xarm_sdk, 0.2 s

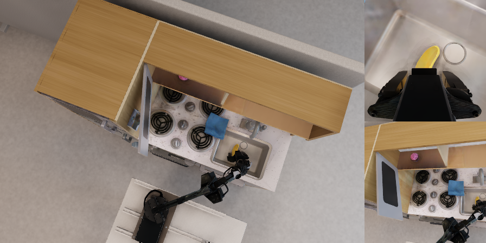R 338 -267 21, 40 20 -89, 43 -90 -1, 50. Camera 171 -56 1433, 16 6 -98, 33 -94 -1
arm.set_servo_cartesian([338.3, -266.9, 20.9, -179.5, -26.7, 25.4])
arm.set_gripper_position(840)

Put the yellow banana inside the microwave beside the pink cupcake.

arm.set_servo_cartesian([342.7, -261.4, 16.9, -179.5, -26.6, 25.9])
arm.set_gripper_position(148)
